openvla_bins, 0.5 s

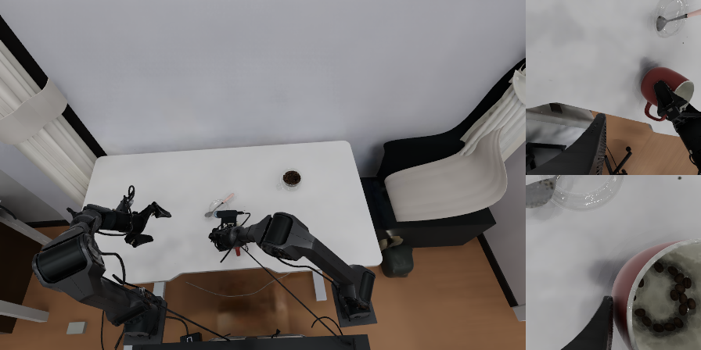R -109 222 1133, 2 13 99, 100 -3 -1, 90. L -344 168 991, 53 22 82, 61 -77 -19, 99. Camera 1139, -2 -54 -84

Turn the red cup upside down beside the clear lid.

127 124 121 128 128 128 125 128 128 128 128 128 128 255
